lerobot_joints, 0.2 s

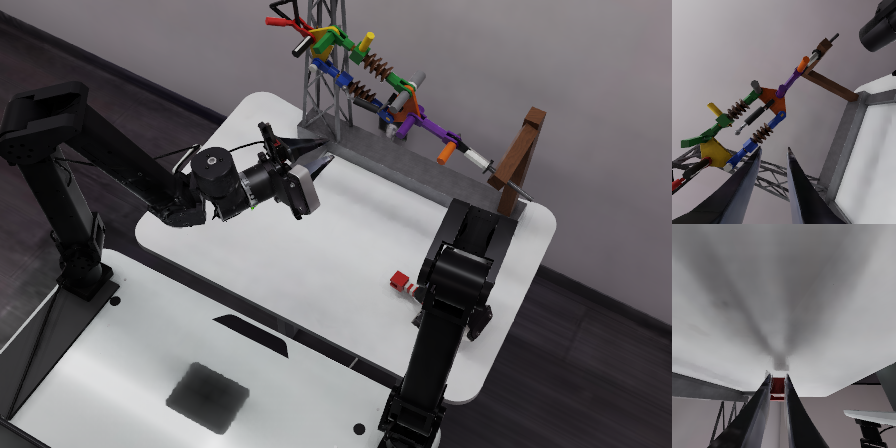R joints 3 103 42 -20 -28 104, 277 -207 35, 9 48 -87, -99 17 -2, 14. L joints -57 86 29 64 -25 69, 291 -2 298, 84 -53 8, -17 -40 -90, 29. Camera -399 -397 1233, 51 27 -82, 48 -88 0
{"right_j1.pos": 3.5, "right_j2.pos": 103.0, "right_j3.pos": 41.9, "right_j4.pos": -20.3, "right_j5.pos": -27.8, "right_j6.pos": 104.4, "right_grip.pos": 16, "left_j1.pos": -57.4, "left_j2.pos": 86.2, "left_j3.pos": 29.5, "left_j4.pos": 64.0, "left_j5.pos": -25.0, "left_j6.pos": 69.0, "left_grip.pos": 33}

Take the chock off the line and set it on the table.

{"right_j1.pos": 4.0, "right_j2.pos": 104.7, "right_j3.pos": 40.9, "right_j4.pos": -18.3, "right_j5.pos": -27.9, "right_j6.pos": 105.5, "right_grip.pos": 0, "left_j1.pos": -57.4, "left_j2.pos": 86.2, "left_j3.pos": 29.5, "left_j4.pos": 64.0, "left_j5.pos": -25.0, "left_j6.pos": 69.0, "left_grip.pos": 35}
